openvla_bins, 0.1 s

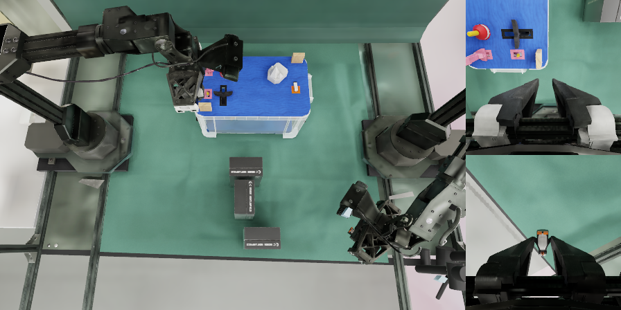R 312 198 733, -16 31 94, 63 -70 34, 23. L -78 -142 662, 16 26 95, -1 97 -26, 17. Camera 873, -1 -30 -95

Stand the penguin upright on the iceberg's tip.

121 124 123 124 132 136 0 118 132 121 128 133 126 60
